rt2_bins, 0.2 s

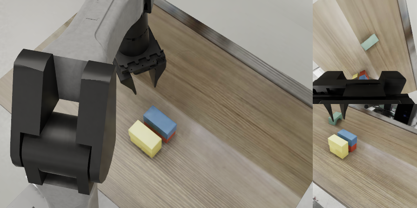R 306 137 86, 4 2 -100, 88 -47 3, 36. Camera 49 -107 750, 33 28 -90, 64 -77 0

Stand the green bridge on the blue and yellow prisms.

0 143 148 125 132 133 83 129
